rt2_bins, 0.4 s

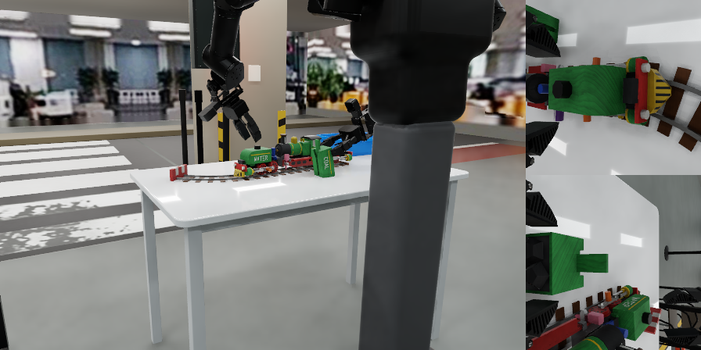R 427 -55 95, 0 90 -43, 100 0 0, 76. L 541 195 142, 6 -51 -85, 99 12 0, 67. Camera -729 828 344, 86 -46 -23, -47 -88 0

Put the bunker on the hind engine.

0 128 128 128 127 128 128 163 128 128 128 128 128 128 82
